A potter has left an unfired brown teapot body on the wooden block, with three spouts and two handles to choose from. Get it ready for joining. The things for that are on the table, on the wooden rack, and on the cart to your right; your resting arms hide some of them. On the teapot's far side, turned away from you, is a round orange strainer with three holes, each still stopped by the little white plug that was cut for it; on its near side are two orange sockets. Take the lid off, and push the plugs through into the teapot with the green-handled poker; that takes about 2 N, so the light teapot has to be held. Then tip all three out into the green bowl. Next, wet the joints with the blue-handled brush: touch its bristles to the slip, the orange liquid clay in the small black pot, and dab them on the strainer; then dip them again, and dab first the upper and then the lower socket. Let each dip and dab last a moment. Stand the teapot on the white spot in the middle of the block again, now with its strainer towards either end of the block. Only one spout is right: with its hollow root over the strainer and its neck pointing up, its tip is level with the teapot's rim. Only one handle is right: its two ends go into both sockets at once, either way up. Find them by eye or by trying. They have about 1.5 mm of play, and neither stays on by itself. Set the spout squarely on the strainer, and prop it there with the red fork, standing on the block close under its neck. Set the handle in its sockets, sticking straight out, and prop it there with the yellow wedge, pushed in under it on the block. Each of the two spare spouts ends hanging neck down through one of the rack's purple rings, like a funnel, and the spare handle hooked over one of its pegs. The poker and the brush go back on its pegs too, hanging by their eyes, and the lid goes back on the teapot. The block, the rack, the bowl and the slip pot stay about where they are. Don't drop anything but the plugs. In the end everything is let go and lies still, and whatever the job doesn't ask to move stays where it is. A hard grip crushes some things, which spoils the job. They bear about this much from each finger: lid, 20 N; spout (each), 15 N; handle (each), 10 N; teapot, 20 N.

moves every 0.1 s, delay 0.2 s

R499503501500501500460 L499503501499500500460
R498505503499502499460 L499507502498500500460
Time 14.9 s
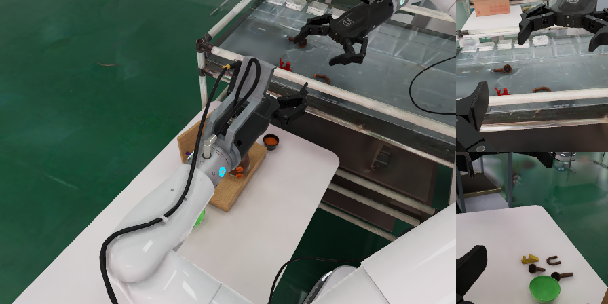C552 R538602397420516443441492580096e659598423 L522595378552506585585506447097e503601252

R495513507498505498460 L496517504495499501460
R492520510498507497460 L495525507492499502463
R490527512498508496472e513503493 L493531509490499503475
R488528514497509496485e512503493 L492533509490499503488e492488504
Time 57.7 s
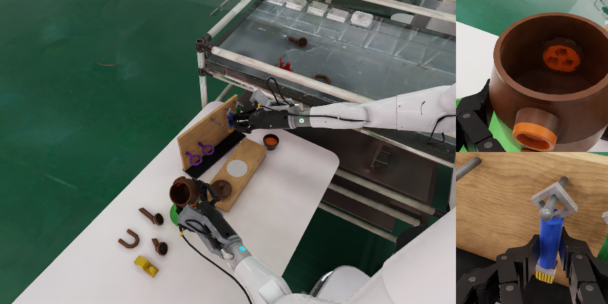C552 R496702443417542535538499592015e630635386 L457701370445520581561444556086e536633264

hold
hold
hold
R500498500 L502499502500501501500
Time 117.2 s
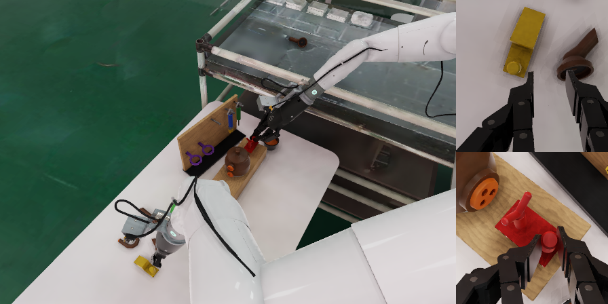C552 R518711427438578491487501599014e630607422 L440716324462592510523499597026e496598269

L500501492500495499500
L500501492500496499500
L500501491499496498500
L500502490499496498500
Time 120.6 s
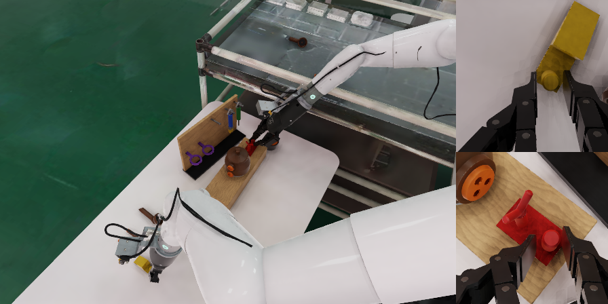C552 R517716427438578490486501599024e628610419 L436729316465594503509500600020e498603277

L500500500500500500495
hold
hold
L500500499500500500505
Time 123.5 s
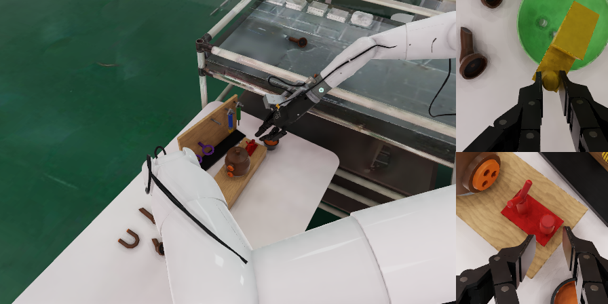C552 R523710428438578491486501599024e635606422 L461703348491595529587493549014e492589271

L519504523501515502500
L516502520502511501500
L516504519502510502500
L519507522501514503500
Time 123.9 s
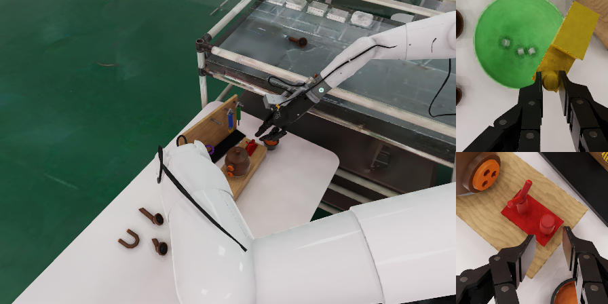C552 R523710428438578491486501599024e635606422 L467704356494595531594495534014e492590274

L518505521501512502500
L512504517501509501500
L510506514500509502500
L513506515501508502500
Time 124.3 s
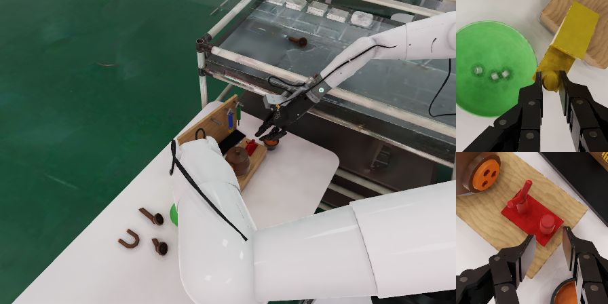C552 R523710428438578491486501599024e635606422 L475706364497594534598496518014e493592278

L509504512501507501500
L507503509500505501500
L505502509500504501500
L505501509501504501500
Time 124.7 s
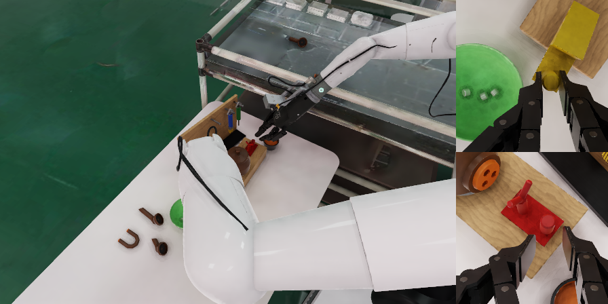C552 R523710428438578491486501599024e635606422 L479708369499594535600499506014e493594282

L503501508501503501500
L504502506500504501500
L503502504
L502502504500502500500
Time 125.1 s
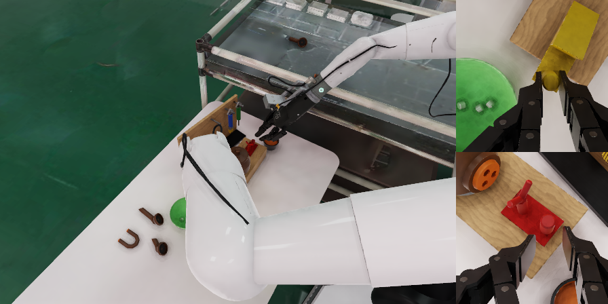C552 R523710428438578491486501599024e635606422 L482709372500594535600500500014e494595284

L502502505500502501500
L502501505
L501499503
L500499502
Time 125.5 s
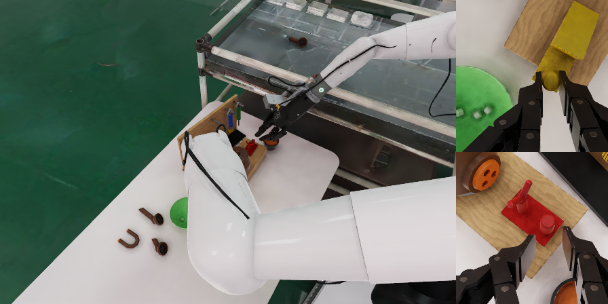C552 R523710428438578491486501599024e635606422 L483710373500594535600501497014e494595285

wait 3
L500501501
L500504501
L500507500
L500508499500500499500
L500508499
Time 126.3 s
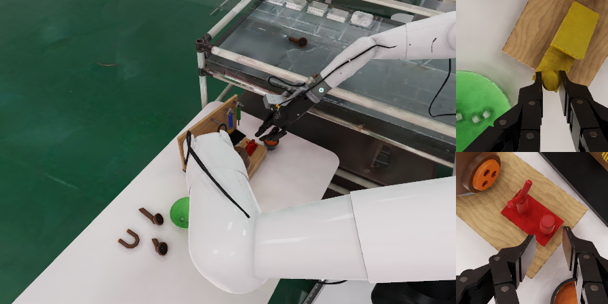C552 R523710428438578491486501599024e635606422 L483711374500594535600501497014e494596286

L500507500
L500506502
L500504502
L501502501
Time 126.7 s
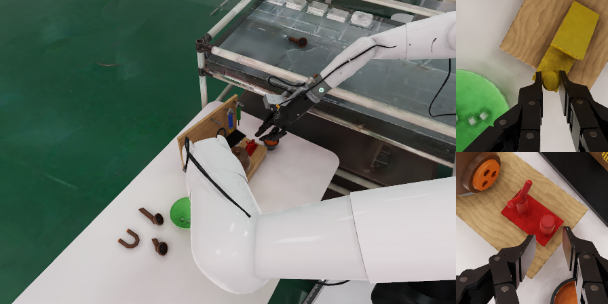C552 R523710428438578491486501599024e635606422 L483714373501594535600501497014e495597286

hold
hold
L500500500500499500514
L500500500500499500512
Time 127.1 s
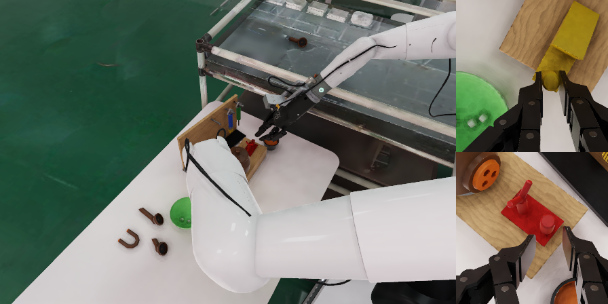C552 R523710428438578491486501599024e635606422 L483715374501594535600500497014e495598287

L500500500500500500508
hold
hold
hold
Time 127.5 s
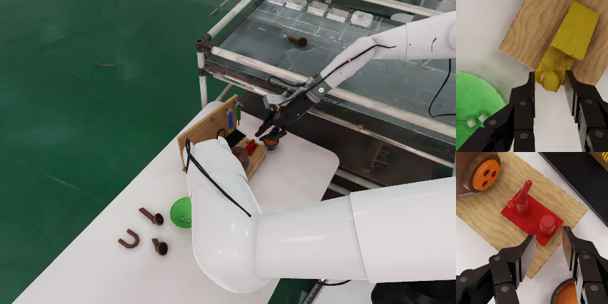C552 R523710428438578491486501599024e635606422 L483715373500594535600501497025e495598287

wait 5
L500497499
L500494498
L500488497
L499484495
L496484494
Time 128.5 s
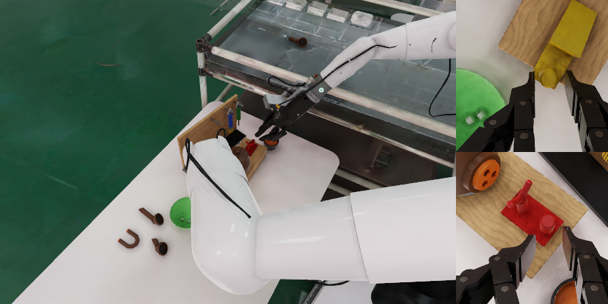C552 R523710428438578491486501599024e635606422 L483714373501594535600500498025e495597286

L495485493501499500500
L489487492502496500500
L483491491502494501500
L474493489503490502500
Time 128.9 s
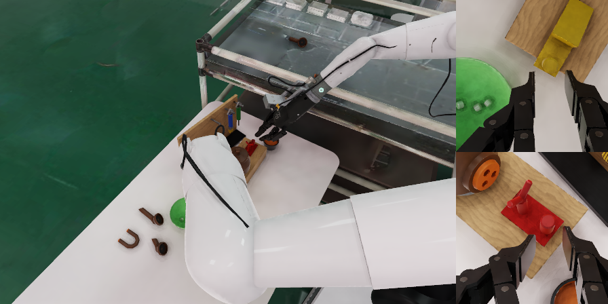C552 R523710428438578491486501599024e635606422 L482708370500593536600500499025e494594282

L469494488504488502500
L464498486504487502500
L464500488505487503500
L472502491504490502500
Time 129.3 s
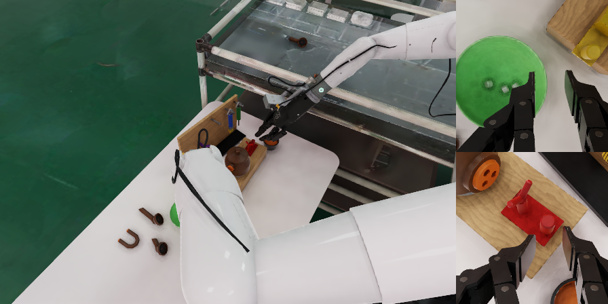C552 R523710428438578491486501599024e635606422 L471705366493592539599501515025e493593274

L473504490503490502500
L469505491504486502500
L473505490503489503500
L473506490503490503500
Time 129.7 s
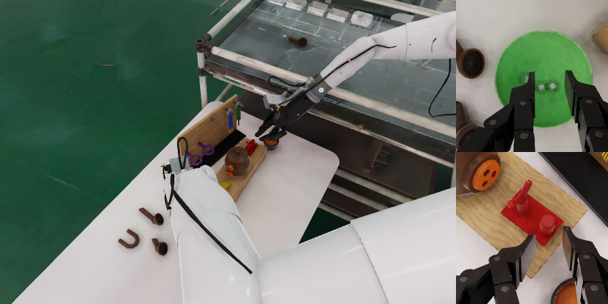C552 R523710428438578491486501599024e635606422 L458706362483589542595502532025e495595269

L469508490504487503500
L475508490503489502500
L477509490503490503500
L471510490505486503500
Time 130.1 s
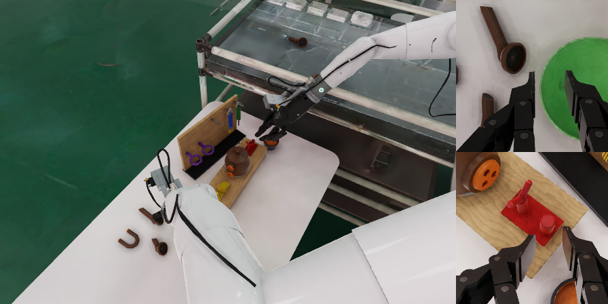C552 R523710428438578491486501599024e635606422 L446709357473586543587503549025e497598266

L480509491503491503500
L481509491503491503500
L477511491504487503500
L482511490503491502500
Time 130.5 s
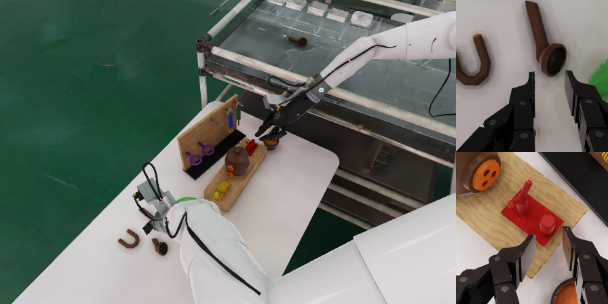C552 R523710428438578491486501599024e635606422 L436713352463583542578503563025e500602264

L487508494503493502500
L485507493503492502500
L488508493502493502500
L491505496502495502500
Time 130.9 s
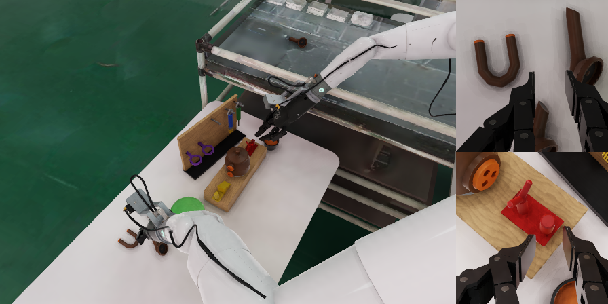C552 R523710428438578491486501599024e635606422 L428717347454580539567502574025e503608264

L494504498501496502500
L495504497501496501500
L495504497501497501500
L495504496501497501500
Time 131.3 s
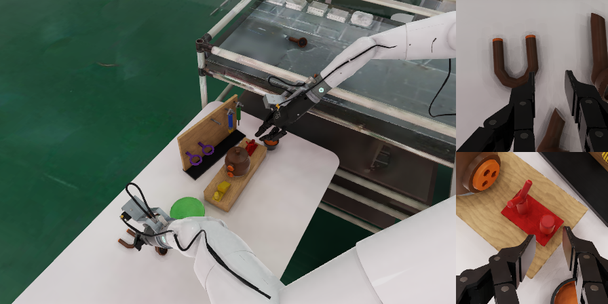C552 R523710428438578491486501599024e635606422 L425719344449578537560501580025e506612265

L496503498501497501500
L496502499501498501500
L496502499501498501500
L498501500
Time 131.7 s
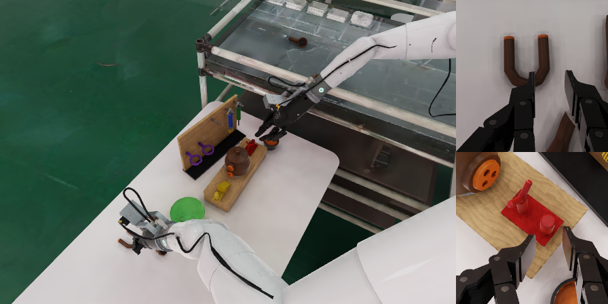C552 R523710428438578491486501599024e635606422 L422720342447577536556501583025e508614266

hold
hold
hold
hold
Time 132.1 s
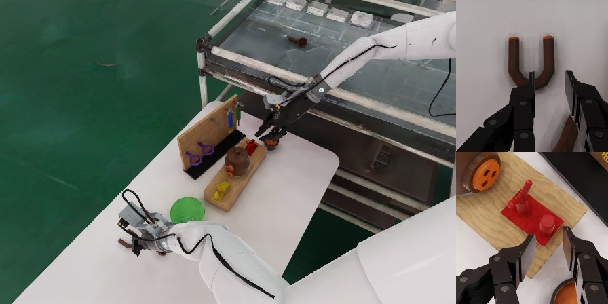C552 R523710428438578491486501599024e635606422 L422721342445576535555501584025e509615266

L499502502
L498504503
L496508504
L495511507
L495510507
L495508507
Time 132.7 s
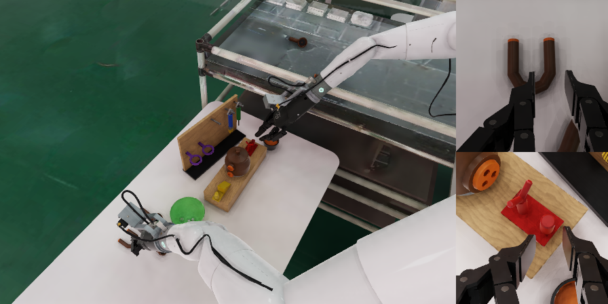C552 R523710428438578491486501599024e635606422 L421723342445576535555501584025e509616268

L495507505
L496506504
L496506504
L496505505
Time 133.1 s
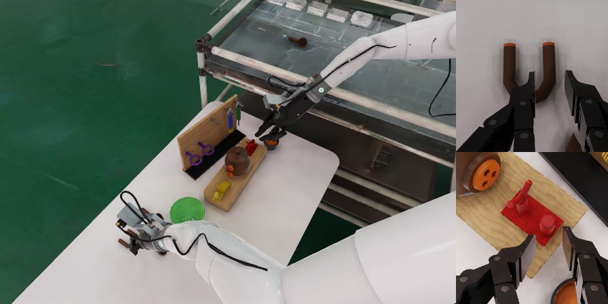C552 R523710428438578491486501599024e635606422 L418727344445576535555501584025e508616274

L496505505
L496504505
L496504503
L496504504
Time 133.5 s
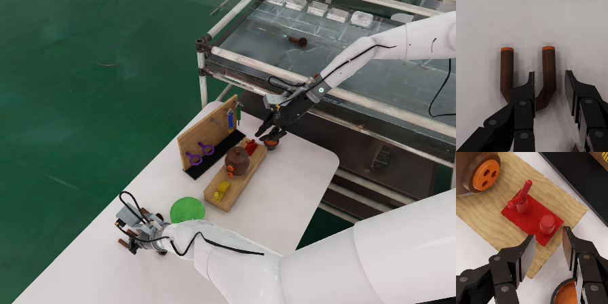C552 R523710428438578491486501599024e635606422 L417729346446576535555501584025e508616279

L497503503
L498502503
L499501502500501500495
L499499501500501500495
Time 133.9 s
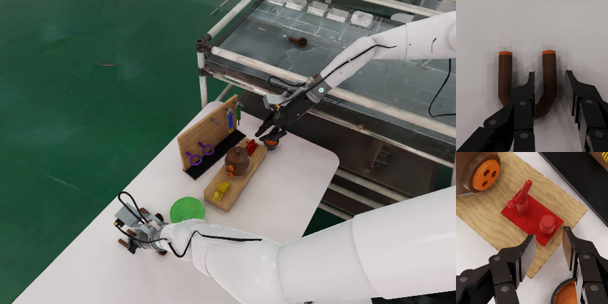C552 R523710428438578491486501599024e635606422 L415731347446576535555501584025e508616282

L499499501500500500495
L498499499500500500495
L499499499500500500495
L499499500500500500495
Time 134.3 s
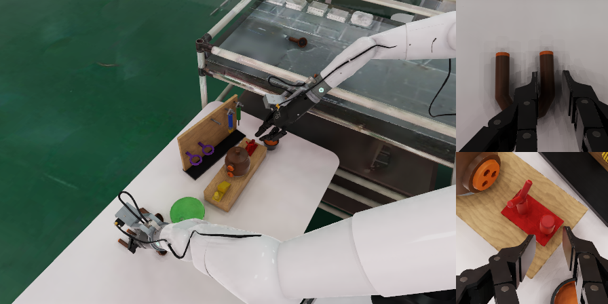C552 R523710428438578491486501599024e635606422 L415731347446576536556500583019e507615283

L499500499500500500495
L500500499500500500495
hold
hold
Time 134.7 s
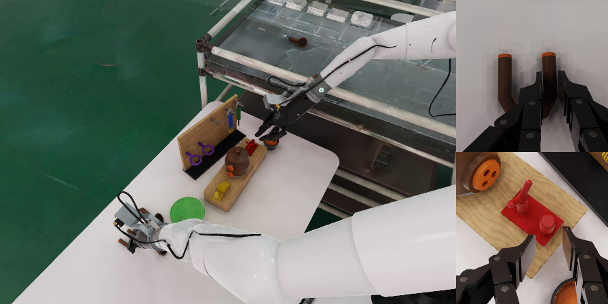C552 R523710428438578491486501599024e635606422 L415731347446576536555500583013e507615283

hold
hold
hold
hold
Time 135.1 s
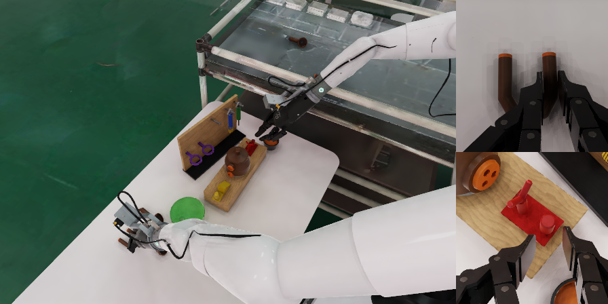C552 R523710428438578491486501599024e635606422 L415731347446576536555500583013e507615283

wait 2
R500497499501499501500 L500498501
R500495499501498501500 L500496501
R499489498503495503500 L499491500
R498484497504493505500 L499488499
R495479493506491508500 L499486499499501501500
R494477491507490509500 L500487499499502502500
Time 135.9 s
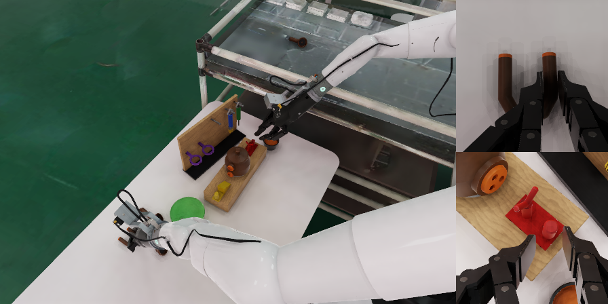C552 R522708427437577490482498598024e637606423 L415729347446576536556500583013e507615281

R491476488508489510500 L502489499497505505500
R488476488509489510500 L504492499495507507500
R486478485510489510500 L506491501493510510500
R483479484510489511500 L507489503493512511500
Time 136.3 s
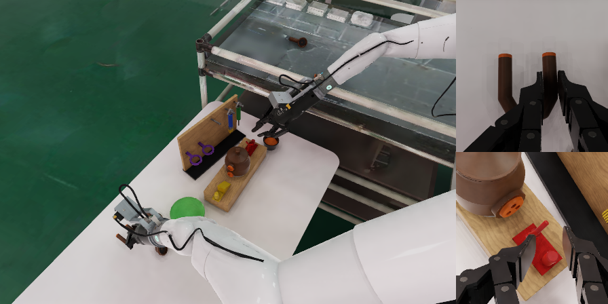C552 R519698423430570487467484593024e642606422 L416724347445575536558504581012e507615276

R482481481510489511500 L509488503492513512500
R480481479509490510500 L509487502492512513500
R478481476509489510500 L510487504492512514500
R477481476510489511500 L511487504492512514500
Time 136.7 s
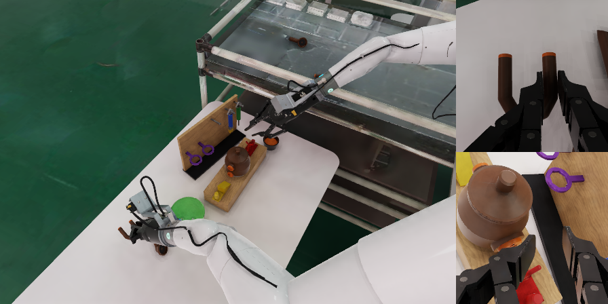C552 R511688416421560485455461580024e644610419 L419718349439569539570524567012e512619269

R478484474510490511500 L513486507493511513500
R478486473509491510500 L513486507493510513500
R485490483505495506500 L508492505495506508500
R485490483505495507500 L509492506496506508500
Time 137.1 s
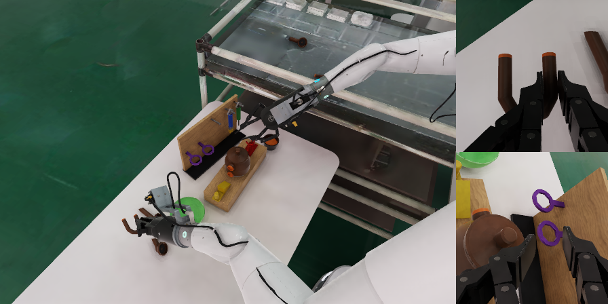C552 R502682407416551481450444566024e642614416 L423713351433562542573543553012e518623264

R481487479509493509500 L511488507494509511500
R485490479505495506500 L512493506495507508500
R485489480506495507500 L510491506495506508500
R482487478509494509500 L512488507494508511500
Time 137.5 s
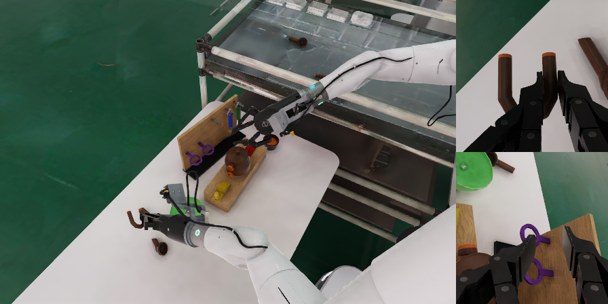C552 R494676398413544477451431553024e638619411 L428708353429554545571559540012e524626261

R485490478506495507500 L512491507496507509500
R485489479506495507500 L513491507495507510500
R483487476508494509500 L514486509493508513500
R488490480504496506500 L512491507496505508500
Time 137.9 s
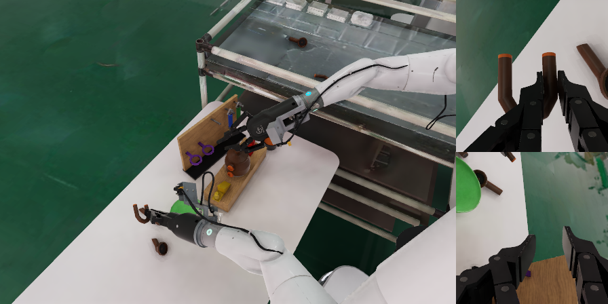C552 R488671390411537475456420540024e635623407 L432703356427548548565571528012e528628259

R491493483502498504500 L514490508496506509500
R490492485505497505500 L516485509493508513500
R491492486504497505500 L523486511492510515500
R495495491502498503500 L522484511492510515500
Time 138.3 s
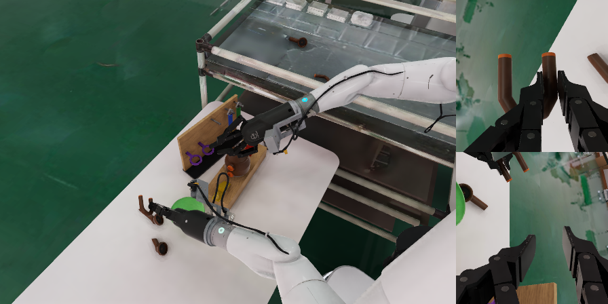C552 R483667382409531472461413530024e632626402 L437698359424540552554582516012e533630258

R499499496 L523485511492509516500
L523484512493509516500
L526484513492509515500
L525483512492509515500
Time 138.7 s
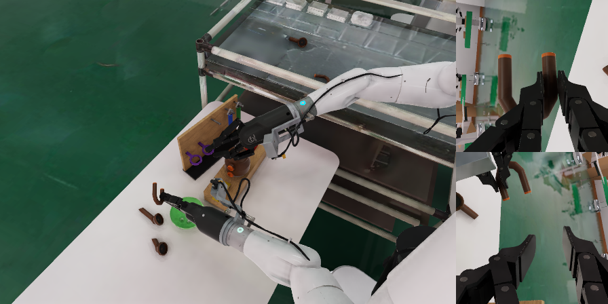C552 R481665379409529471464411526024e630627400 L447690363424528558535594500012e537632257

Re501496506 L527482514493509515500
Re501496506 L527484513493509516500
R499501503 L517491508496506509500
L515493507497505507500
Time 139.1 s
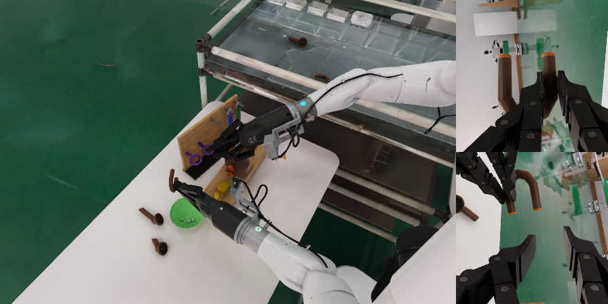C552 R481665378409528470464411526024e630627401 L458683368427518566512598486012e539632256

L515490508496505508500
L516492508496505508500
L511495505498503505500
L509497504498502504500
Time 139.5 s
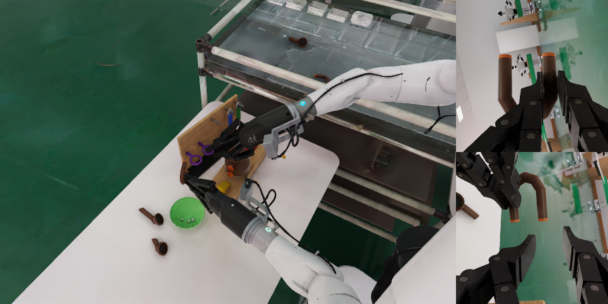C552 R481665378409529471464411526024e630627401 L465679371430513570499598481012e540633256

L510497504498503504500
L509497504499503503500
Re501496505 L506498503498502503500
Re501496506 L506497503498502503500
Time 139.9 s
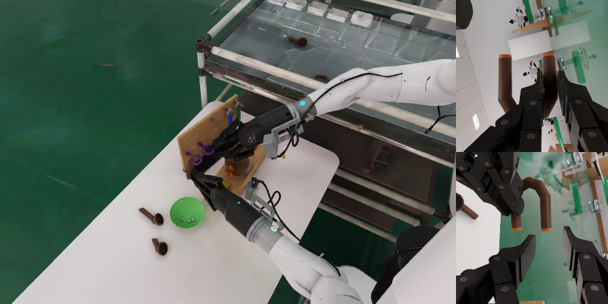C552 R481665378409529471464411526024e630626402 L469677373432510573491597478012e541633256

L505498502
L505498502499501501500
L506498503499502502500
L504499502
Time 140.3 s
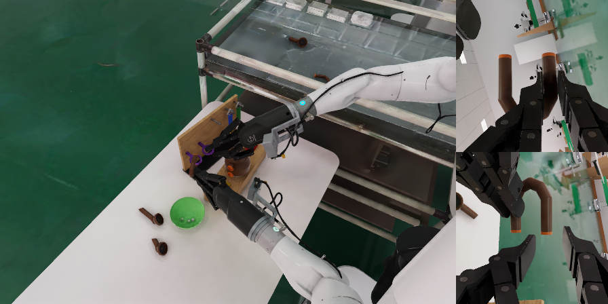C552 R481665379409528471464411526024e630626403 L471676374433509574487596477012e540632255

hold
hold
hold
hold
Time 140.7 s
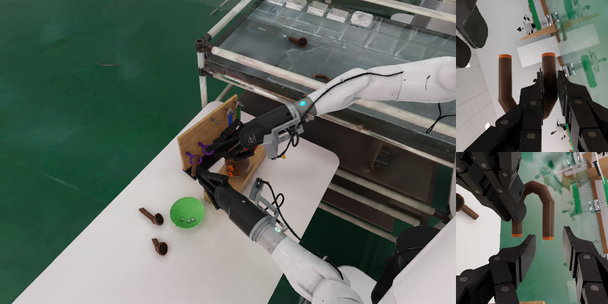C552 R481665378409529471464411526024e630626403 L472676374434509575486596476012e540632255

hold
R498500499
R495501498
R489502496500501499500
R486502494
R489500495
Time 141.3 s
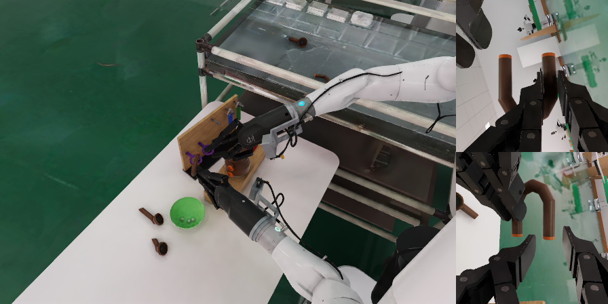C552 R480666379409529471463411527024e629626403 L472676375434509575486596476012e540632255

R491501496
R492501496
R492500495
R493501495
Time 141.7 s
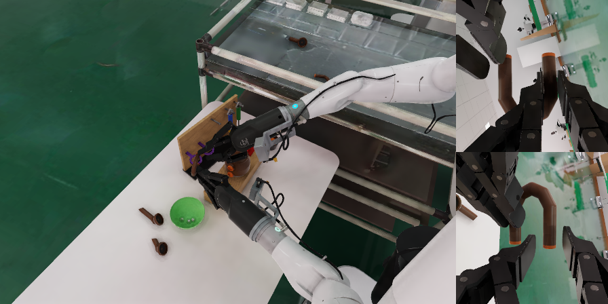C552 R476667377409530472463411527024e625625402 L472676375434509575486596476012e540632255

R495501496
R494500496e494496503
R493500497e493496504
R495500499
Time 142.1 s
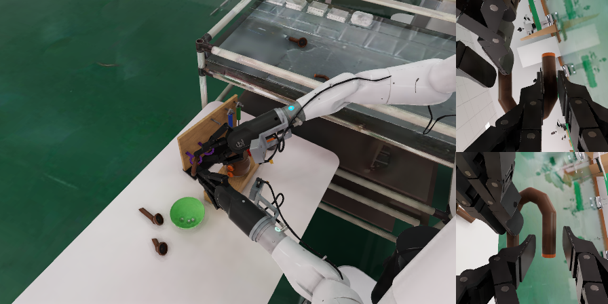C552 R473667376409530472463411526024e622626401 L472676375434509575486596476012e540632255

R498499499500501500495
R500499498500500500495
R500499498500500500495
R500500499500500500495
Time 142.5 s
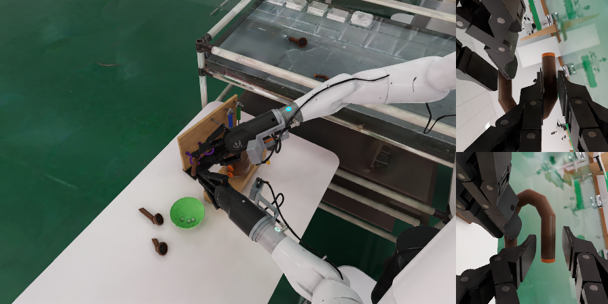C552 R471667376409530472463411527022e621625402 L472676375434509575486596476012e540632255

R500499499500500500495
R500499499499500500495
R500500499500499500495
R500501500500500500495
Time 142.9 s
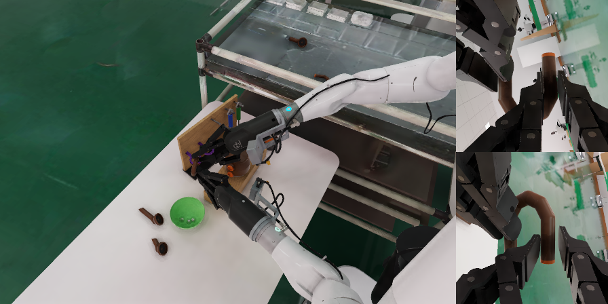C552 R471667376409530472463411527016e621625402 L472676375434509575486596476012e540632255

R500500500500500500495
hold
hold
hold
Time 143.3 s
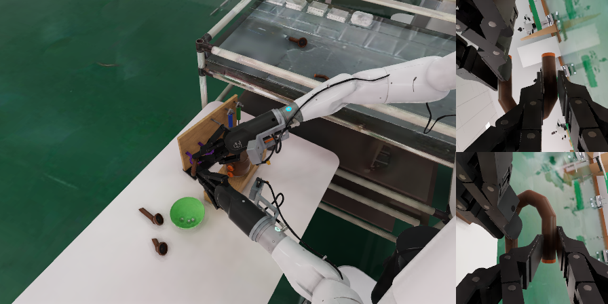C552 R471667376409530472463411527012e621625402 L472675375434509575486596476012e540632255

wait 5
L500501500500500500511
L500501500500500500511
L500500500500500500507
hold
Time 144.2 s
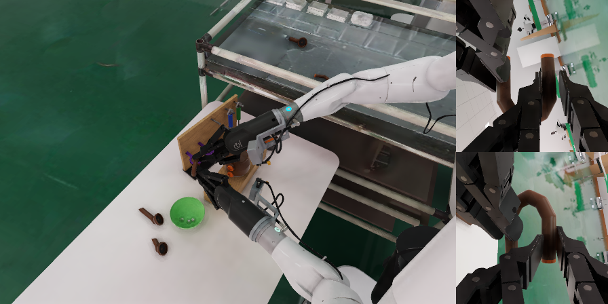C552 R472667375409530472463411526012e621625402 L472676374434509575486596476015e540632255

hold
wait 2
L502499499
L504499497
L508500491
